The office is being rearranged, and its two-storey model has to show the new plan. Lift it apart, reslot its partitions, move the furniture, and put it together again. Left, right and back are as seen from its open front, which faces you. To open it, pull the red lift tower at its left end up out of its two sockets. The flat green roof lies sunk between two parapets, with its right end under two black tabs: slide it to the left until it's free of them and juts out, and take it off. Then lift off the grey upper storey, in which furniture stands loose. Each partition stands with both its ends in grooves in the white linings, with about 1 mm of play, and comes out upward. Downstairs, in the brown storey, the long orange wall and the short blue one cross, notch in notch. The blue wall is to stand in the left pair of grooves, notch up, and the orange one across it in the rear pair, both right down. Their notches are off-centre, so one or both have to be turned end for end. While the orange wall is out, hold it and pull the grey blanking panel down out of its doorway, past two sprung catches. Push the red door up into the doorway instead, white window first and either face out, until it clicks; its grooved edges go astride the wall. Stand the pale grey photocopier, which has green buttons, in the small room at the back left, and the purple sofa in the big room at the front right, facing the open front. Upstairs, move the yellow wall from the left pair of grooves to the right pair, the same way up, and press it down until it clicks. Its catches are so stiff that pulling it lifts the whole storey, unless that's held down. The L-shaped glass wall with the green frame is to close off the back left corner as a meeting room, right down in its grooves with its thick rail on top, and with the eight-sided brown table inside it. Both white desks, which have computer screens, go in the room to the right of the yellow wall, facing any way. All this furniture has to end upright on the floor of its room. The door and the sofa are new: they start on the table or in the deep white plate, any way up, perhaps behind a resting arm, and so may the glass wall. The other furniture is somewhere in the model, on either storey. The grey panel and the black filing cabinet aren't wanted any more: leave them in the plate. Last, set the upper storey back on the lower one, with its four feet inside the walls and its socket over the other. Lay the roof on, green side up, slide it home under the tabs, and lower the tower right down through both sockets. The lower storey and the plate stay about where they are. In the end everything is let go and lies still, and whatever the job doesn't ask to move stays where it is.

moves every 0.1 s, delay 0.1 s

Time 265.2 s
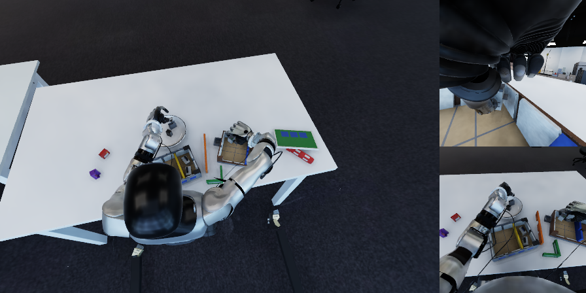C560 R509694372474595519571532437023e526646321 L440681395561563547446491583033e420669317

R501503499
R500506499
R500508500
R501507502
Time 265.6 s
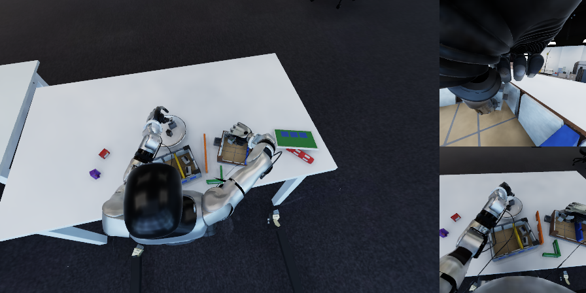C560 R509696371474595518571532437023e525647321 L440681395561563547446491583033e420669317

R501506502
R501506501
R501504501
R500500500
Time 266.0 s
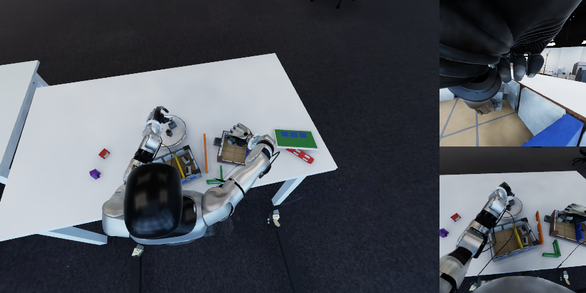C560 R509698372473594520570533437023e525649321 L440681395561563547446491583033e420669317

R500500500500500500490
hold
hold
hold
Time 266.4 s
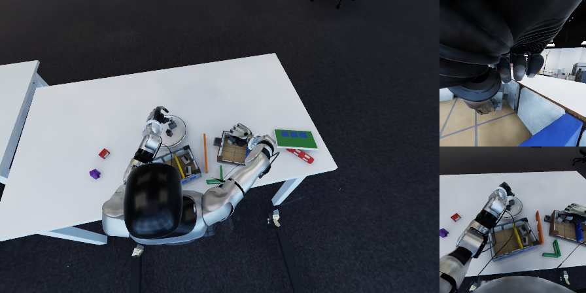C560 R509698372473594520570534437023e525649321 L440681395561563547446491583033e420669317

R500501500500500500514
R500500500500500500508
R500500500500500500507
hold
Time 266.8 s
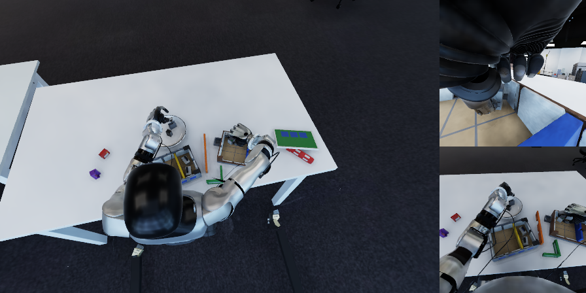C560 R509698372473594520570534437024e525649321 L440681395561563547446491583033e420669317

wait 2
R501501499500500500508
R501501499500500500508
R501500499500500500505
hold
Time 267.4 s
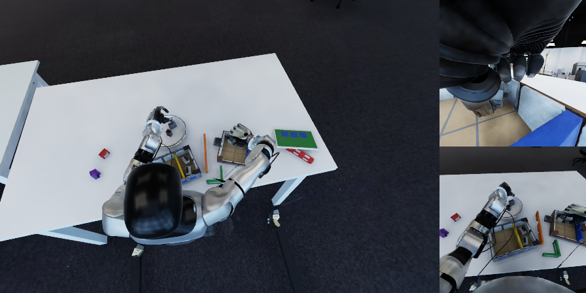C560 R509698372473594520570534437030e525649321 L440681395561564547446491583033e420669317

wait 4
R500487500
R500474500
R503469498499503499500
R504473494497506499500
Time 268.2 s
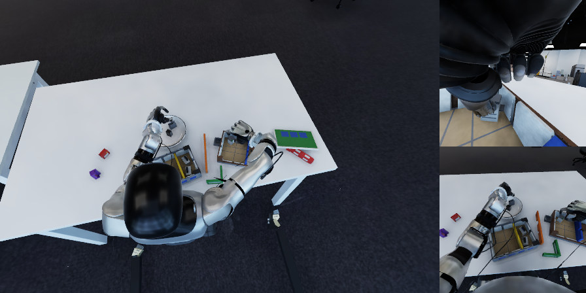C560 R510690372473594522569535437030e528644318 L440681395561564547446491583033e420669317

R508484491495514499517
R509492491494519500517
R510500490494522500509
R509502491494522499500
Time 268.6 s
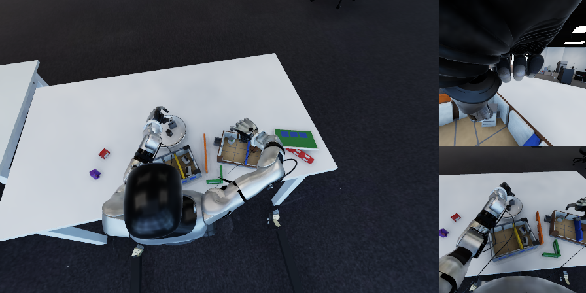C560 R515685370479595523558531424044e532637310 L440681395561564547446491583033e420669317

R510503491494522499500
R510503491494522499500
R511502491495522499500
R512501491495522499500
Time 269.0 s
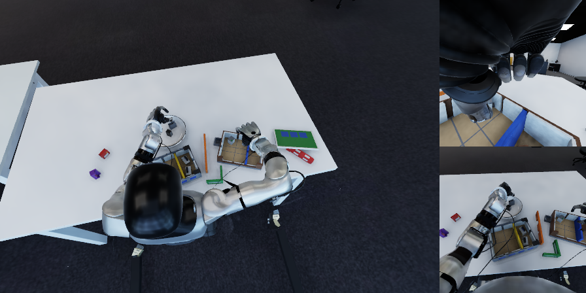C560 R520685366488597522532525409044e536635300 L440681395561564547446491583033e420669317

R512501491495522498500
R512501491495523498500
R510500493495521498500
R508499494496518499500
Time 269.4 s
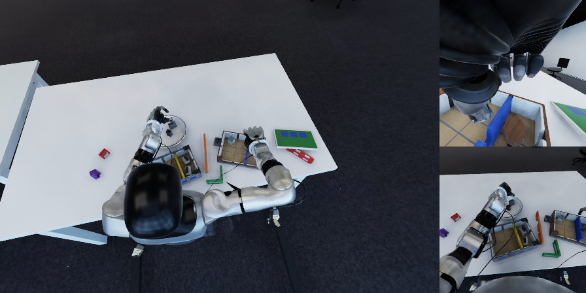C560 R525685363495598519509519402044e538636295 L440681395561564547446491583033e420669317

R507498496497514499500
R503498498499508499500
R502498498499507499500
R502498498499507500500
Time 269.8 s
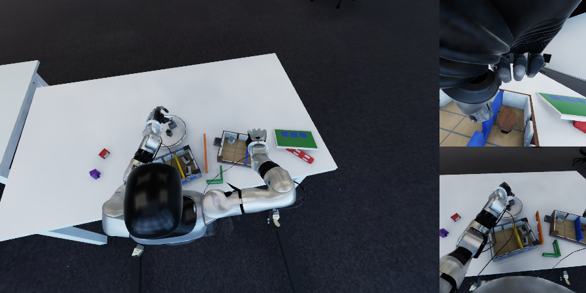C560 R528685361500599516492515402044e538636294 L440681395561564547446491583033e420669317

R504498497498509500500
R504498498498509499500
R502497499499507499500
R499498500500504499500
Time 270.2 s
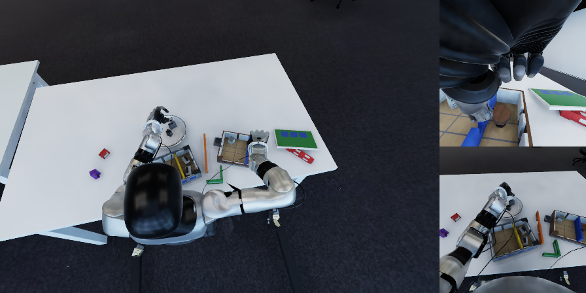C560 R531685360502599513481513403044e538636294 L440681395561564547446491583033e420669317

R497498501
R496498502
R496498502
R496498502
